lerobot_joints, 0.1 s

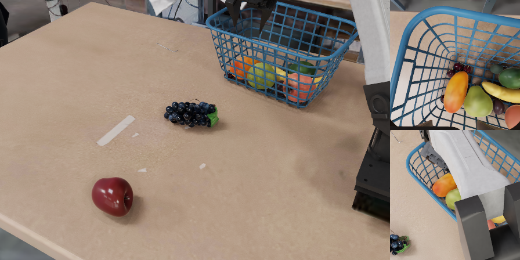R joints -33 127 109 -56 14 52, 396 -260 166, 11 -34 -93, -99 -8 -8, 66. Camera 20 642 605, 40 -67 -63, -86 -50 -1
{"j1.pos": -32.5, "j2.pos": 126.6, "j3.pos": 108.9, "j4.pos": -55.8, "j5.pos": 13.6, "j6.pos": 51.9, "grip.pos": 89}

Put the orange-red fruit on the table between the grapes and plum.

{"j1.pos": -33.1, "j2.pos": 129.9, "j3.pos": 107.6, "j4.pos": -52.3, "j5.pos": 15.8, "j6.pos": 52.9, "grip.pos": 91}
